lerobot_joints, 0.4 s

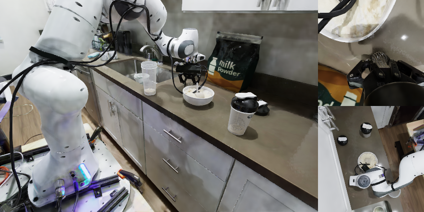R joints 16 38 -9 -92 7 138 -25, 725 94 19, 14 0 -99, -49 87 -7, 51. Camera -23 -494 432, 55 66 -51, 77 -64 0
{"j1.pos": 15.5, "j2.pos": 37.6, "j3.pos": -9.3, "j4.pos": -92.1, "j5.pos": 6.8, "j6.pos": 138.1, "j7.pos": -24.8, "grip.pos": 58}

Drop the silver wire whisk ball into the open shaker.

{"j1.pos": 18.6, "j2.pos": 30.0, "j3.pos": -11.3, "j4.pos": -94.9, "j5.pos": 5.6, "j6.pos": 131.9, "j7.pos": -15.8, "grip.pos": 13}
